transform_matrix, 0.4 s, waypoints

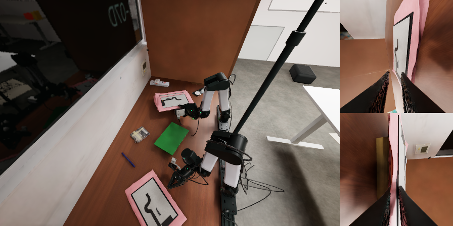R 349 -290 81, 74 -63 -25, 12 -24 96, 12. L 297 295 61, 64 70 -32, -22 -23 -95, 21. Camera 257 492 835, 15 -67 -73, -98 -21 0
right matrix: 0.666 0.120 0.736 0.349 0.739 -0.240 -0.630 -0.290 0.101 0.963 -0.248 0.081; gripper: 0.012
left matrix: 0.734 -0.216 0.644 0.297 -0.680 -0.232 0.696 0.295 -0.001 -0.948 -0.317 0.061; gripper: 0.021

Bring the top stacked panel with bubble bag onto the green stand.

right matrix: 0.661 0.129 0.739 0.349 0.744 -0.240 -0.623 -0.291 0.097 0.962 -0.255 0.107; gripper: 0.000
left matrix: 0.734 -0.215 0.644 0.297 -0.679 -0.233 0.696 0.295 0.000 -0.948 -0.317 0.061; gripper: 0.023
